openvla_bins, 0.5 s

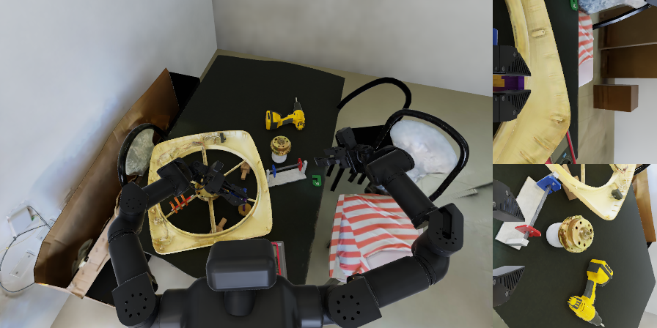R 320 -33 1207, -45 -4 89, 76 -54 36, 58. L -11 153 1199, 82 52 23, -33 77 -55, 18. Camera 1185, -2 -57 -82

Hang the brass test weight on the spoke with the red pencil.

128 128 128 128 128 128 142 121 133 124 128 128 128 0
